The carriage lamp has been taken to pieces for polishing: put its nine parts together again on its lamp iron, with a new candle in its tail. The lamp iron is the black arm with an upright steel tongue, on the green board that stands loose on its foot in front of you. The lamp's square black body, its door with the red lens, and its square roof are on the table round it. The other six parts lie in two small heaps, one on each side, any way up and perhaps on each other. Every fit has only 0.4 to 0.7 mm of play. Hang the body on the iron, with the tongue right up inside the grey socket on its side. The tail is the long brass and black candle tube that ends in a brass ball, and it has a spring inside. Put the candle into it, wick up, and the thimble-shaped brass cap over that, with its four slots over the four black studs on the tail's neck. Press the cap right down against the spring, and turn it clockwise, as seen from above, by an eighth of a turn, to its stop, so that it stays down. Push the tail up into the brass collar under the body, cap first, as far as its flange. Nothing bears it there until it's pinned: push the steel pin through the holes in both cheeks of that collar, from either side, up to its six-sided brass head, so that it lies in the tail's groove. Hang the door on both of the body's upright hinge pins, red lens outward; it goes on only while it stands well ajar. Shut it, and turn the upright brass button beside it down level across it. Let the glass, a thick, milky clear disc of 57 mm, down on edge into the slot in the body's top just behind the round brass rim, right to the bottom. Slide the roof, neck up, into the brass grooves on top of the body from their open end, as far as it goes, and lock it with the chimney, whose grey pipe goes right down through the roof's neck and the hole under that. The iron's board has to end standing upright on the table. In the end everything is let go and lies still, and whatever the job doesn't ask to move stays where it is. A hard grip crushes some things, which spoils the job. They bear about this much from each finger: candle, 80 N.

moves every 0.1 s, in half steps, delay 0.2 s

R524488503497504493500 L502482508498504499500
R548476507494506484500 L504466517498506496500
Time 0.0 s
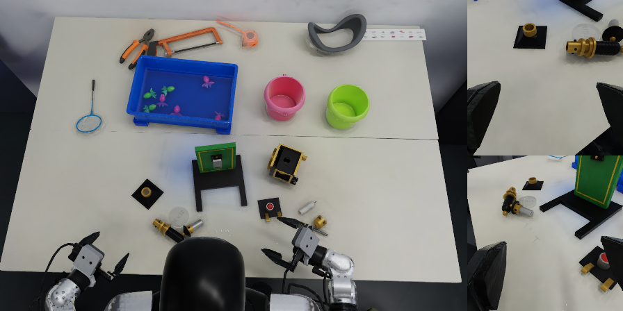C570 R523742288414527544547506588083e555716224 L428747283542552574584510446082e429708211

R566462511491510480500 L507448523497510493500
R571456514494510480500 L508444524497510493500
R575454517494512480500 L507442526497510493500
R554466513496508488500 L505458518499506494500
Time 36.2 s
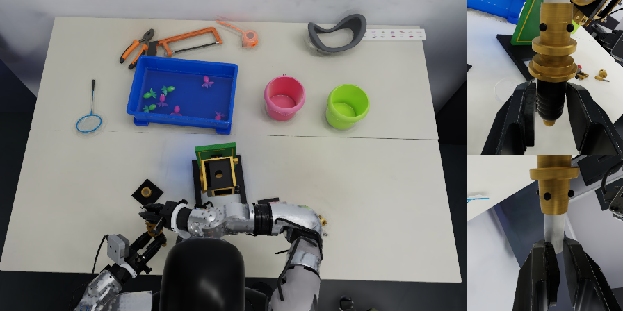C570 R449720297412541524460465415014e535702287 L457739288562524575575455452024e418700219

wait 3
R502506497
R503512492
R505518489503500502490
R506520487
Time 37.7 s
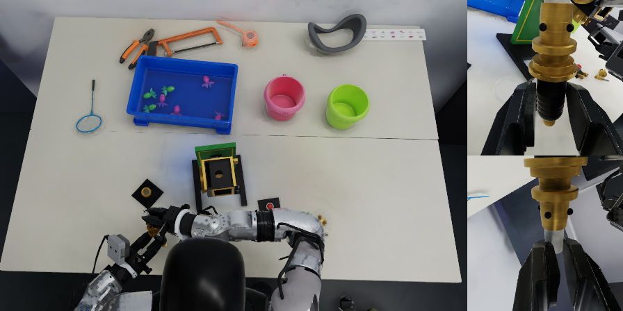C570 R450722295411538527460466415014e536705285 L457739288562524575575454452024e418700219

R503512492
R503510495
R502506497
R501504498
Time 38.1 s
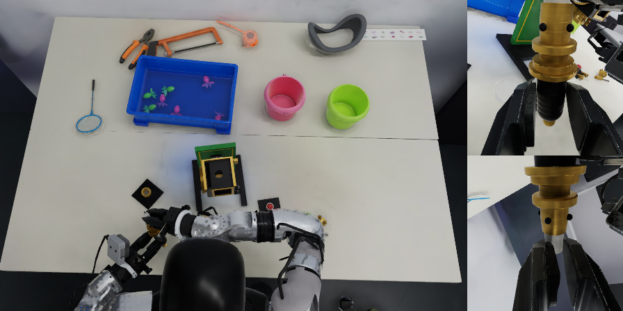C570 R450723295412538526460466415014e536705284 L457739288562524575575454452024e418700219

hold
hold
hold
R500500500500500500517
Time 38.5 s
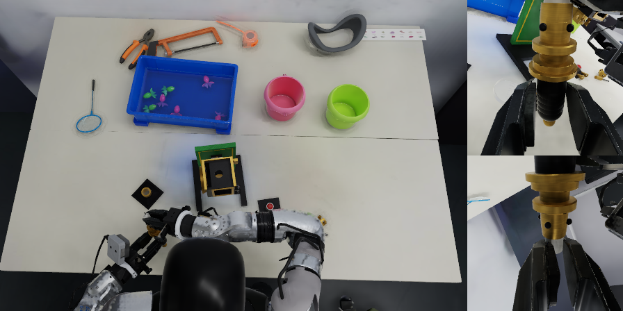C570 R450724294412539526460467414014e536705284 L457739288562524575575454452024e418700219

R500500500500500500517
R500500500500500500513
hold
R521490497
R539482491
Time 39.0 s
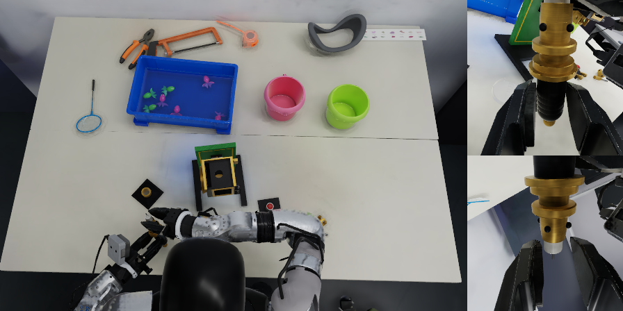C570 R450724294412539525461467414029e537705284 L457738287563523574575454452024e418700219

R561482486497508498500
R570484483494514498500
R549490486493512500500
R546500494491520499500
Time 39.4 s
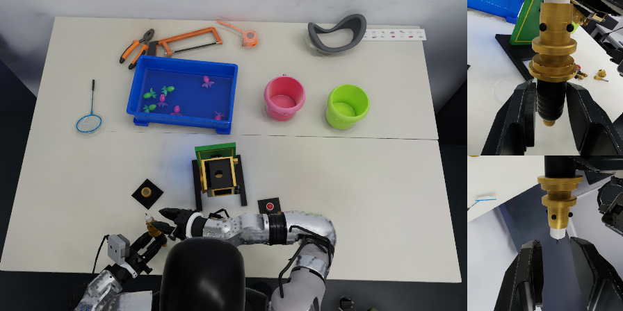C570 R458723293413541528457467416030e543704282 L457738288562523575575454452024e418700219

R554514501489530495500
R572524503485540490540
R574524502485540490540
R574526502484540492525
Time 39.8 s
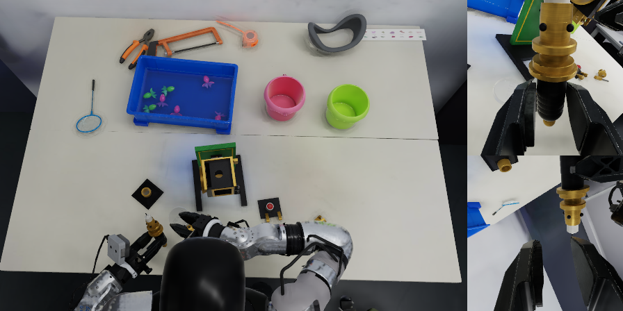C570 R469724293420546539444465425037e552704277 L457739288562523575575454452024e418700219

R573526504485540493507
R573524504486542491500
R577524506488542490500
R575526505486542491500
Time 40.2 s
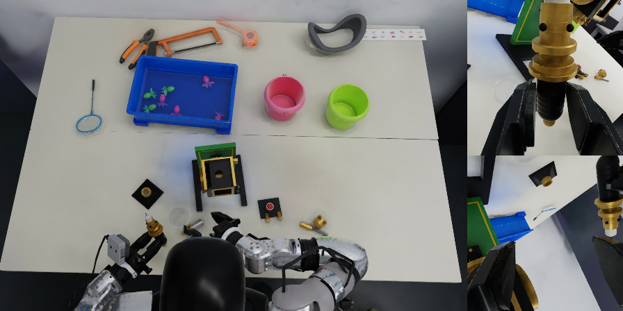C570 R482730293435555552425462446069e559705269 L457739288562524575575454452024e418700219

R576526503486542491500
R576526503486542491500
R578526504485540490500
R578528504485540490500e517496459
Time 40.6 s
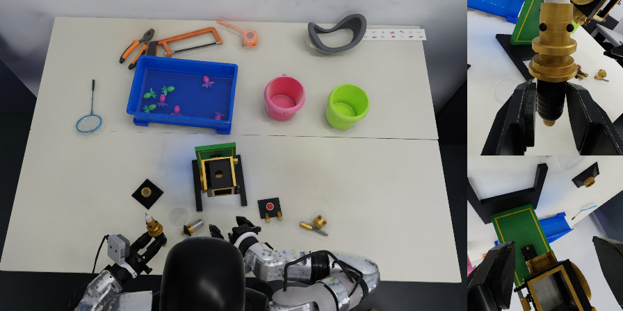C570 R496735294454564562411464471069e564705262 L457739288562524575575454452024e418700219

R577530502485542490500e515498462
R577530502485542490500
R579530505484542488500
R583536500481544488500
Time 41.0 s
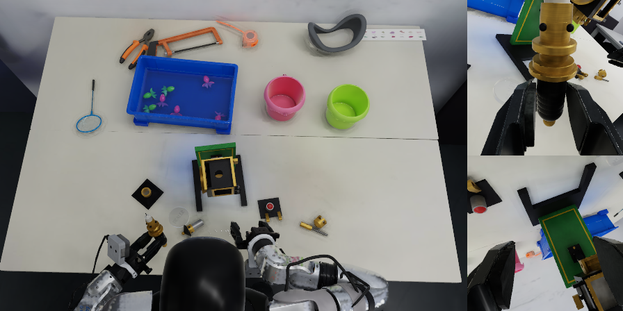C570 R509740295474571565405468497069e567703255 L457739288562524575575454452024e418700219

R582536498481544488500
R585536497481544488500
R584536499481544488500
R585538497481544488500
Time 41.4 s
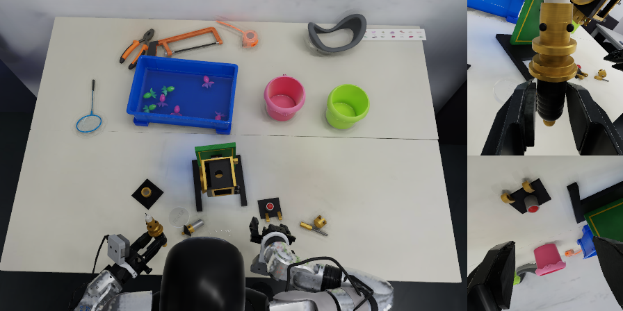C570 R523745296496578563406476524069e568702252 L457739288562524575575454452024e418700219

R585538497481544488500
R586536495481544488500
R580532494483540489500e501502491
R561526494486530491500e501504491
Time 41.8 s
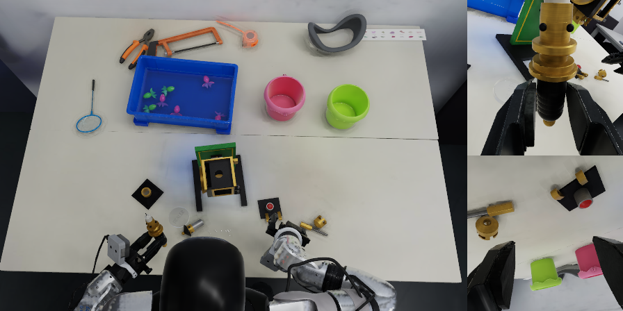C570 R536750297516583554414484549069e569701251 L457739288562524575575454452024e418700219

R549522493488524493500
R541518495490520494500
R538516496490520494500
R533514497492516495500
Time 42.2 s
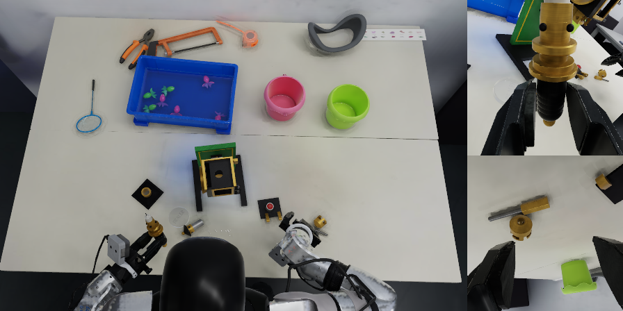C570 R546754297528585544424492564069e569701251 L457739288562524575575454452024e418700219

R528512497493514496500
R525510494493512496500
R522508495495512497500
R521508497495510497500
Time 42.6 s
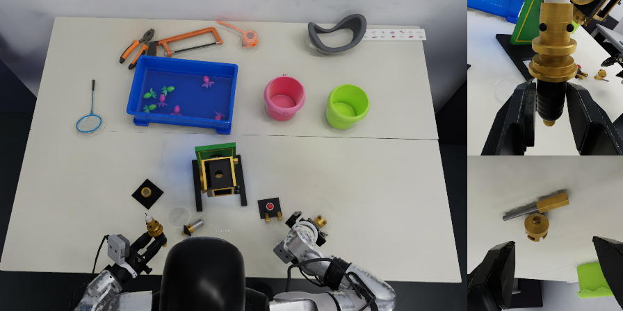C570 R551756298534586538430496571069e569701251 L457739288562524575575454452024e418700219

R521508497495510497500
R518508497495508497500
R512506496497506498500
R508504495
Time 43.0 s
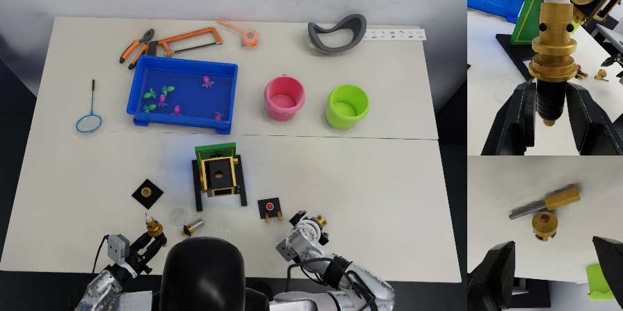C570 R554757298537586535434498575069e568702251 L457739288562524575575454452024e418700219

R506502494
R506502494
R506502494
R506502494
R505502496
R504500498
hold
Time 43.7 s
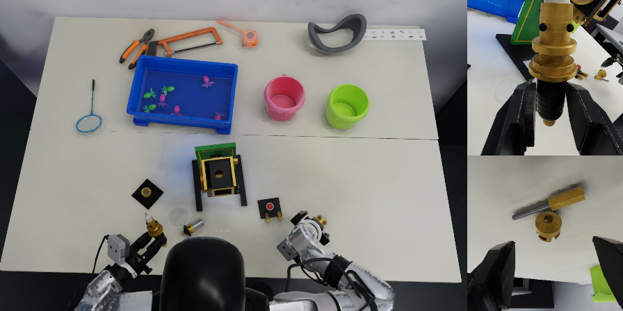C570 R554758297538586533435499576069e568702252 L457739288562524575575454452024e418700219

hold
hold
hold
R507518507500500500475
R516536512501500498475
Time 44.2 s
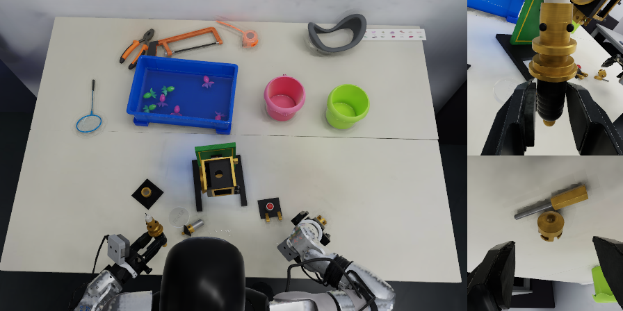C570 R555758297538586533435500576069e568702251 L457739288562524575575454452024e418700219

R520546517501500498486
R517544518
R514532516
R511524512
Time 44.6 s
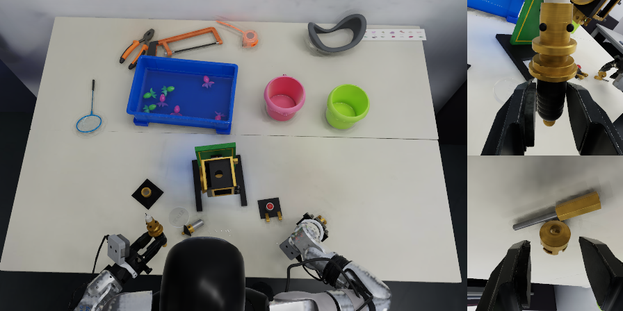C570 R557764299539586533436500577045e567704252 L457739288562524575575454452024e418700219

R505512508
R500506504
R495502504
R495502504
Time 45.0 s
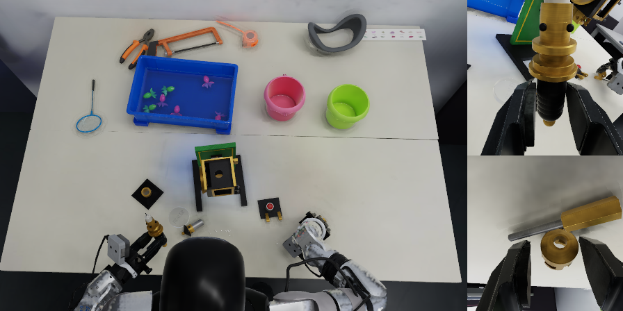C570 R560767300539586533436500577045e566706252 L457739288562524575575454452024e418700219

R495500504500500500460
R495500504500500500460
R496500502500498500470
R500500500500500500472
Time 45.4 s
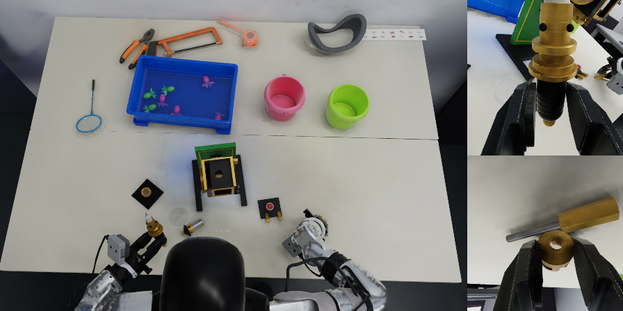C570 R559767301539586533436500577030e566706253 L457739288562524575575454452024e418700219

R500500500500500500472
R500500500500500500472
R500480500 L491502518507496504490
R500458500 L481506538515492510490
R486438491499500513490 L474508545525486516490
R472432485496500526490 L474508541532482520490
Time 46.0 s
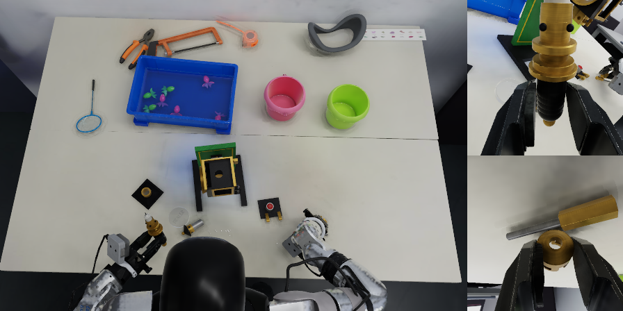C570 R560766300540586533436501576029e567704253 L456739289561523576576456452024e418702219

R458436476493498538490 L480504528534482524490
R448442474492498547490 L487502520536482525490
R446444473491498548490 L494498510538482526490
R443442474492498550490 L497496505539482525490
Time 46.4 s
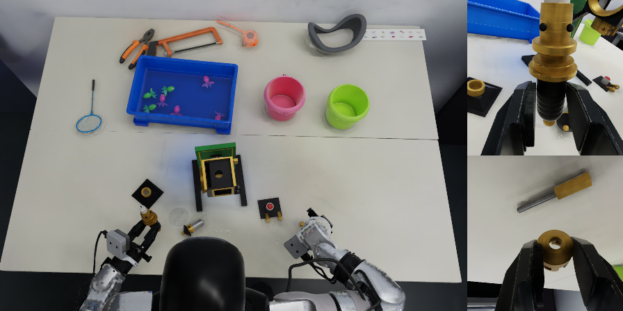C570 R557755297527592529436495577029e571694250 L452740296550515586585474455024e422709220

R445442475492498550490 L499496502538484526490
R443442474492500550490 L499494502538484526490
R441440477492500550490 L499494502536484525490
R441442474491500551490 L496494502537482524490
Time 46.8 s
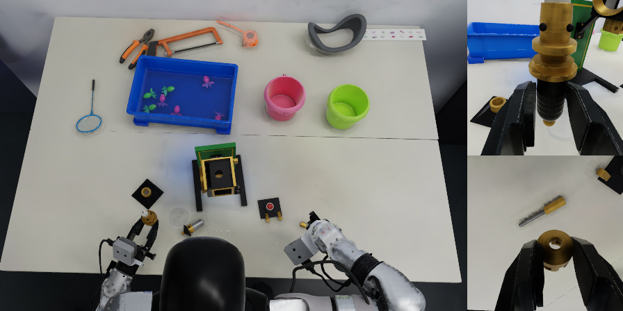C570 R550745291502597524438483577029e571676248 L451740297538501592592496462024e430716219

R443444471490502553490 L499496502530486519490
R449446468490504550490 L500496500524490515490
R453446466488504549490 L501496498512496510490
R459448464486504548490 L501496498507498504490
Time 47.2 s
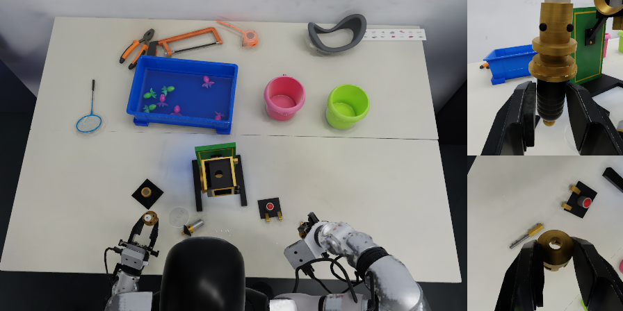C570 R541734287475595519443469576029e564659248 L451740298529488595595514473024e437721221

R456454461481504545490 L503496499
R447456464479506544490 L503496499
R434462477480508539490 L503496499
R426468489483508534490 L503494499
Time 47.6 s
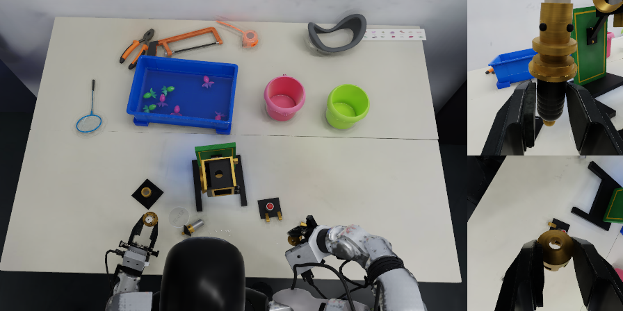C570 R532724282449585514452459578029e564658243 L451740298528486595595518474024e438722221

R427474496486506529490 L502496501
R426480505488508523490
R423484510489508521490
R419486512488508519490
